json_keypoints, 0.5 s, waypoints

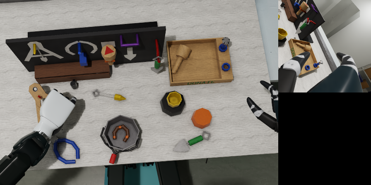R 443 -318 259, 76 63 -14, 48 -40 78, 56, tips -5 54 202, 1 123 199, -12 80 139, -35 88 135, -57 99 133. L 477 237 80, 29 -5 -96, 80 -53 27, 15, tips -15 90 186, -7 158 172, 5 111 123, 28 117 119, 51 127 115. Camera 150 28 1231, 30 -2 -95, -6 -100 0
{"right": {"points": [351.8, -393.4, 275.5, 425.1, -302.1, 229.0, 461.5, -333.0, 288.7], "thumb": [-4.7, 54.0, 201.8], "index": [1.3, 122.8, 199.4], "middle": [-12.0, 80.3, 138.7], "ring": [-34.9, 88.4, 134.7], "little": [-57.2, 99.3, 133.5]}, "left": {"points": [442.6, 243.7, 194.8, 490.8, 228.0, 84.6, 463.0, 246.4, 75.3], "thumb": [-15.0, 90.5, 186.4], "index": [-6.9, 158.3, 172.1], "middle": [4.9, 110.9, 123.2], "ring": [28.0, 116.9, 118.5], "little": [51.2, 127.1, 114.9]}}

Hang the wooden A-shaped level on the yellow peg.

{"right": {"points": [351.5, -393.0, 274.4, 423.5, -300.6, 225.9, 462.5, -333.6, 289.8], "thumb": [-4.8, 55.0, 201.8], "index": [1.2, 122.2, 199.3]}, "left": {"points": [390.9, 244.2, 188.7, 489.2, 239.8, 119.2, 480.7, 254.9, 109.1], "thumb": [-15.0, 90.2, 186.4], "index": [-6.9, 158.8, 172.2]}}
